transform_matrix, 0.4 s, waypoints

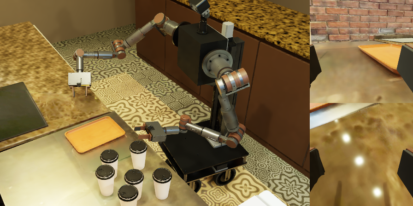R 807 -233 94, 23 66 -71, 95 -32 1, 72. L 575 227 54, 98 -5 18, -5 -100 -2, 72. Base. Camera 1088 1718 1338, -31 -76 -56, -92 38 0
right matrix: 0.222 0.948 0.228 0.807 0.676 -0.318 0.664 -0.233 0.703 0.007 -0.712 0.094; gripper: 0.072
left matrix: -0.181 -0.049 0.982 0.575 -0.010 -0.999 -0.052 0.227 0.983 -0.019 0.180 0.054; gripper: 0.072
base: 0.000 0.000 0.000

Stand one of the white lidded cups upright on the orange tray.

right matrix: 0.222 0.948 0.228 0.807 0.676 -0.318 0.665 -0.233 0.703 0.006 -0.712 0.095
left matrix: -0.038 0.358 0.933 0.592 0.003 -0.934 0.358 0.324 0.999 0.017 0.035 0.058
